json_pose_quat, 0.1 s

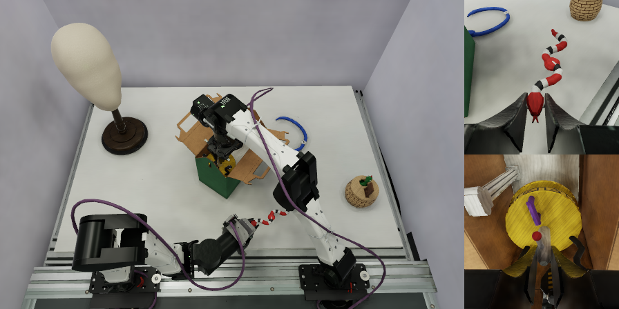R 337 26 144, 21 -9 -97, -68 -73 -8, 16. L 133 -70 110, 66 -75 -8, -75 -65 -7, 21. Camera -154 3 952, 53 -1 -85, -1 -100 1
{"right": {"position": [0.337, 0.026, 0.144], "rotation": [0.002, 0.922, -0.370, 0.116], "gripper": 0.016}, "left": {"position": [0.133, -0.070, 0.110], "rotation": [0.258, 0.656, -0.327, 0.629], "gripper": 0.021}}

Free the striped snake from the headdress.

{"right": {"position": [0.338, 0.024, 0.134], "rotation": [0.012, 0.921, -0.374, 0.107], "gripper": 0.000}, "left": {"position": [0.133, -0.070, 0.111], "gripper": 0.016}}
